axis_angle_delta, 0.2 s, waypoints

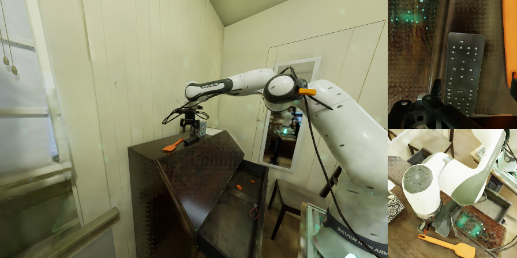R 733 54 458, 1 -1 -100, 93 36 0, 84. Camera 159 568 642, 70 -68 -19, -69 -72 4

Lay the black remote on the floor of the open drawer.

position: -0.6 -0.9 0.1; rotation: 0.54 0.18 -0.82 1.9
